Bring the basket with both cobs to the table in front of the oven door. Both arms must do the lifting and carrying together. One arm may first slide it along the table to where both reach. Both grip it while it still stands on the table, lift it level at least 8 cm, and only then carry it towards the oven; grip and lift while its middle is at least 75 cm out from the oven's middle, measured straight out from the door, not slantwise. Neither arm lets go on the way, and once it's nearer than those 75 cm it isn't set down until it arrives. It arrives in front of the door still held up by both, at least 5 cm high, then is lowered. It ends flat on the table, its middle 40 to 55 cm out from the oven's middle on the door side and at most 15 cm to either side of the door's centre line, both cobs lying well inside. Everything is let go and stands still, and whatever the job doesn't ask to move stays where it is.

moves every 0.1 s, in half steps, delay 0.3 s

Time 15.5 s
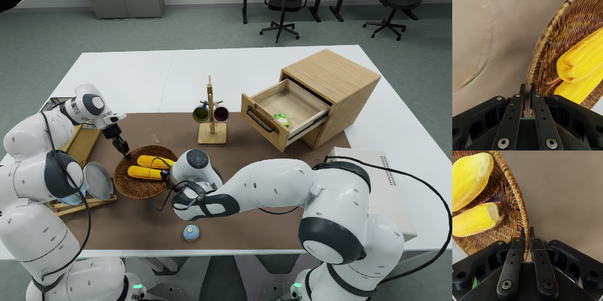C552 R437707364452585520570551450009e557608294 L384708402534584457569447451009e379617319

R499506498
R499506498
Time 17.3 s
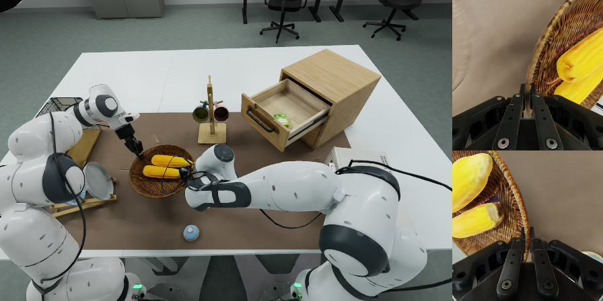C552 R456708366450585516572551453009e566603288 L401708401534584459573448455009e383615315

R586496504504494499491 L580498495503494495491
R588498505504496499491 L584502496503496495491
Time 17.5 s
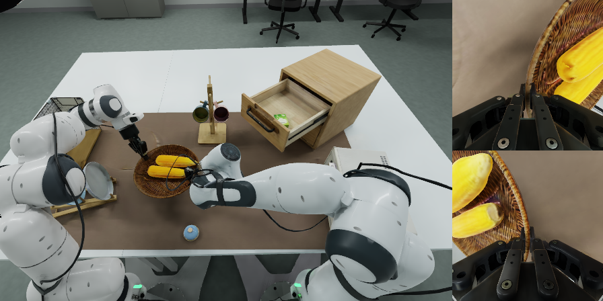C552 R461708366450585515572551453009e568602285 L405708401535584459573448456009e384614315

R592502504504496499491 L588506495503494495491
R602504505502494499492 L599508495505494495491
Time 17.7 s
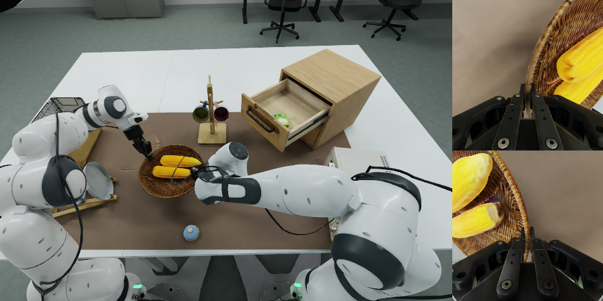C552 R467708366450585514573551455009e570601283 L411708400535584459574448457009e385614314

R583502506 L582506497505494495491
R586504504 L583508498503496495491
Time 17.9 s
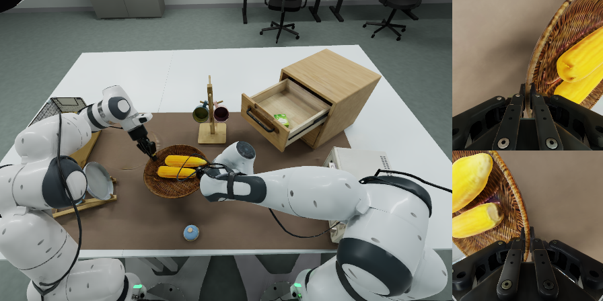C552 R473708367450585514574551456009e572601280 L416708400536584460575448458009e387613313

R588508503502496499491 L586512496503494497491
R600512504 L596516497503494497491
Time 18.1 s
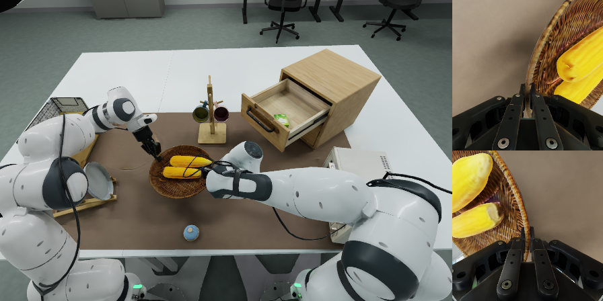C552 R479709367450585513575551457009e574600278 L422709399536584460575448459009e388613313

R581510505 L579512499505496495491
R584510504504498499491 L583514500505496495491
